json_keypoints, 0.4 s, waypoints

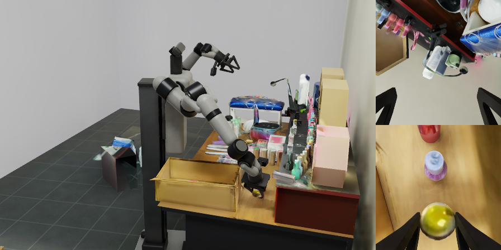R 427 -474 57, 15 40 -91, 93 -36 -1, 39. L 322 253 409, 79 2 -61, -33 85 -41, 89. Base. Camera 303 -1975 890, -10 93 -34, 99 11 0
{"right": {"points": [409.4, -521.9, 165.9, 399.5, -463.5, 57.5, 454.3, -484.6, 57.1]}, "left": {"points": [226.3, 250.6, 481.6, 303.3, 299.5, 386.3, 339.9, 206.5, 431.1]}, "base": [0.0, 0.0, 0.000]}

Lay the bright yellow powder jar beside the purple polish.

{"right": {"points": [413.6, -522.3, 146.7, 405.6, -465.0, 38.2, 455.5, -483.9, 37.7]}, "left": {"points": [226.3, 250.6, 481.6, 303.3, 299.4, 386.3, 339.9, 206.6, 431.0]}}
